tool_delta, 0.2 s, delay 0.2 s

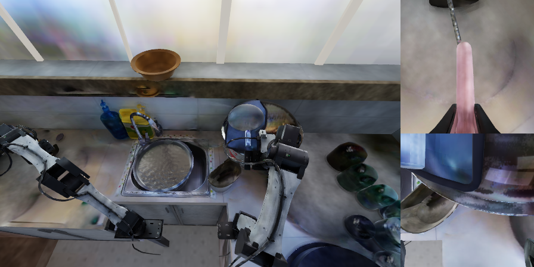R 230 573 313, -1 88 47, 100 2 -2, 98. L -734 698 408, -32 91 28, 62 -2 79, 14. Camera 887, 0 79 62, 100 0 0

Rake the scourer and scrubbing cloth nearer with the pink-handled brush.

R500500500 L456497462501484499486
